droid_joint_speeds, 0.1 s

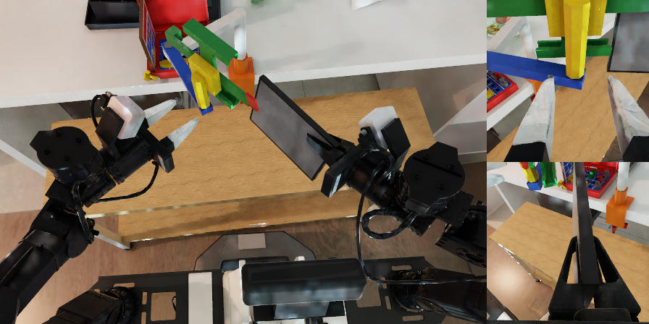R joints 53 77 -56 -4 -12 15, 232 -70 237, 74 62 -25, 60 -78 -17, 9. L joints -20 80 -43 -27 -26 2, 291 137 231, 68 -72 -11, -73 -68 -1, 43. Camera 6 55 705, 38 -3 -93, -6 -100 0

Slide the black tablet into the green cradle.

[-0.01, -0.15, -0.24, 0.26, 0.04, -0.35, 1.00, 0.00, 0.00, 0.00, 0.00, 0.00, 0.00, 0.57]
